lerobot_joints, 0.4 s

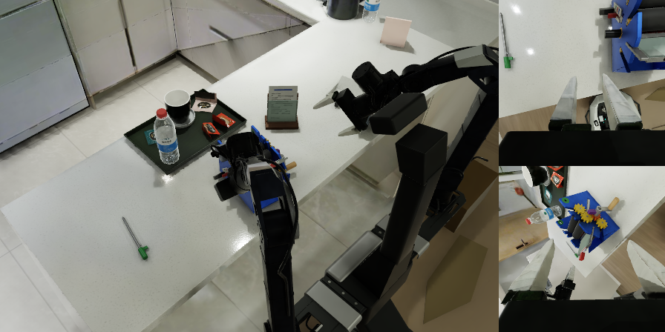R joints 33 84 -55 16 -8 98, 306 -165 251, 63 28 -72, -68 -25 -69, 98. L joints -32 103 -66 20 13 -16, 352 165 190, 53 -11 -84, -20 -98 0, 32. Camera -235 649 1148, 48 -45 -75, -69 -73 0
{"right_j1.pos": 33.4, "right_j2.pos": 83.9, "right_j3.pos": -54.9, "right_j4.pos": 15.8, "right_j5.pos": -8.0, "right_j6.pos": 97.8, "right_grip.pos": 98, "left_j1.pos": -32.2, "left_j2.pos": 102.9, "left_j3.pos": -66.4, "left_j4.pos": 19.8, "left_j5.pos": 12.6, "left_j6.pos": -15.6, "left_grip.pos": 33}

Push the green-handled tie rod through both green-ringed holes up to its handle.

{"right_j1.pos": 33.4, "right_j2.pos": 83.9, "right_j3.pos": -54.9, "right_j4.pos": 15.8, "right_j5.pos": -8.0, "right_j6.pos": 97.8, "right_grip.pos": 100, "left_j1.pos": -22.0, "left_j2.pos": 102.4, "left_j3.pos": -60.1, "left_j4.pos": 13.3, "left_j5.pos": 6.6, "left_j6.pos": -7.4, "left_grip.pos": 34}
